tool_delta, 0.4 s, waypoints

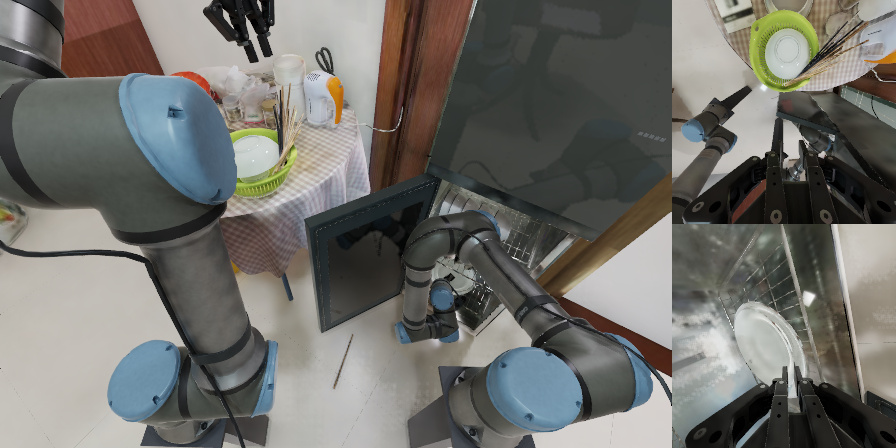R 456 1212 642, 32 76 57, -67 61 -43, 12. L -145 246 610, 25 95 -20, 66 -1 76, 30. Camera 1273, 0 78 63, 100 0 0

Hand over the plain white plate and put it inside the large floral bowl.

R492500480500499500501 L500500500500500500501
